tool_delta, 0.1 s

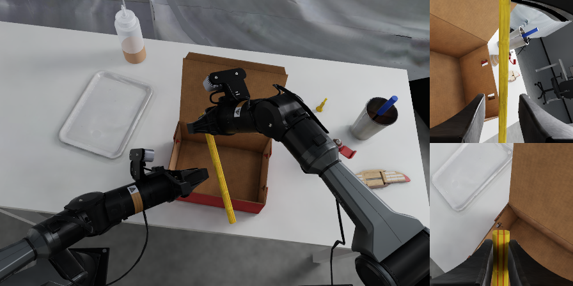R 13 608 331, -50 79 36, 84 32 45, 13. L -6 650 224, 83 31 45, 48 -82 -32, 31. Camera 851, 4 91 41, 100 -5 0

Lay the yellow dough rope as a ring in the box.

R502499498500501499487 L498501514499502499501
